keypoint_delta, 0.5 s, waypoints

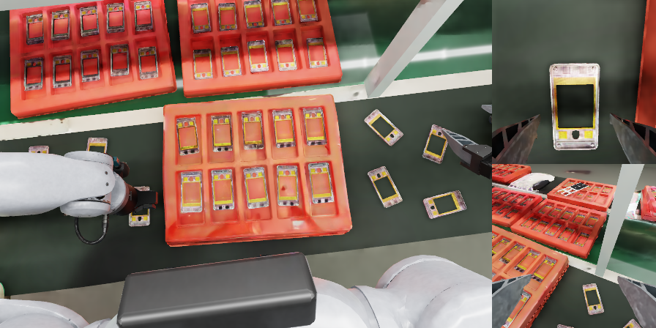R 355 508 207, -41 59 70, 87 1 50, 82. L -258 805 109, 0 100 -1, 100 0 6, 65. Camera 831, 0 97 26, 100 0 0

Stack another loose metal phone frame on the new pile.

L413481515491500451508499555
